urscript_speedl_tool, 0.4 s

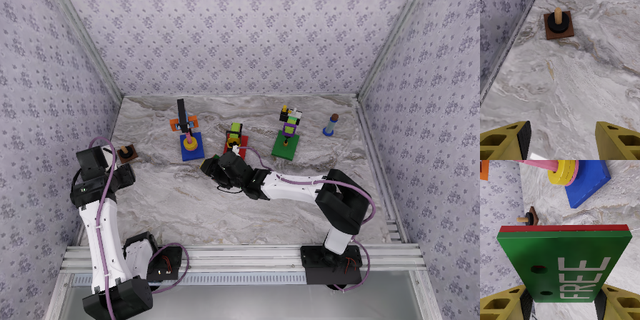R -117 819 437, -70 53 48, 55 83 -12, 43. L -391 747 381, -23 79 57, 93 0 37, 47. Camera 957, -1 86 50, 100 1 0

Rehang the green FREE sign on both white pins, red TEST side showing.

speedl(in_tool([0.005, 0.098, -0.050, -0.17, -0.41, -0.20]), a=5) # right
rq_move(169) # right
speedl(in_tool([0.000, 0.000, 0.000, 0.00, 0.00, 0.00]), a=5) # left
rq_move(126) # left
